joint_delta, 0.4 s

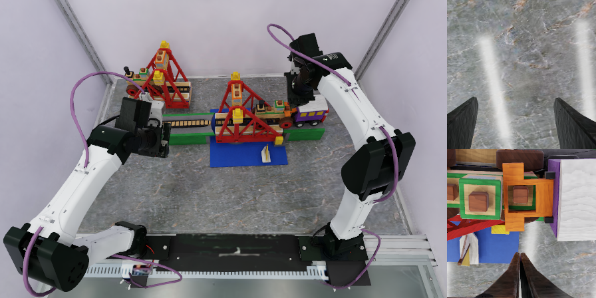R joints 16 108 109 -62 7 12, 417 -196 210, 49 3 -87, 5 -100 0, 0. L joints -16 67 63 -50 -3 -5, 269 234 181, 56 -11 -82, -18 -98 0, 54. Camera -110 4 850, 49 3 -87, 1 -100 -3

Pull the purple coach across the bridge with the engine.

R500498495509498500500 L500500500500500500501
